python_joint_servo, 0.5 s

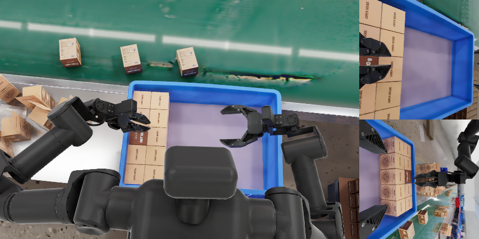R joints 7 -35 -1 -125 -17 23 79, 322 -78 241, -4 94 -35, 100 4 -1, 100. L joints 13 71 -2 -136 24 35 -54, 313 179 176, 8 -65 -76, -99 -12 -1, 19. Camera -33 31 1323, 32 2 -95, 11 -99 1
right.servo_j([0.124, -0.616, -0.017, -2.185, -0.292, 0.403, 1.374])
right.gripper.move(0.100)
left.servo_j([0.221, 1.234, -0.028, -2.369, 0.415, 0.616, -0.941])
left.gripper.move(0.019)

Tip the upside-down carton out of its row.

right.servo_j([0.087, -0.616, 0.018, -2.165, -0.289, 0.393, 1.393])
left.servo_j([0.221, 1.250, -0.045, -2.369, 0.399, 0.590, -0.960])
left.gripper.move(0.018)
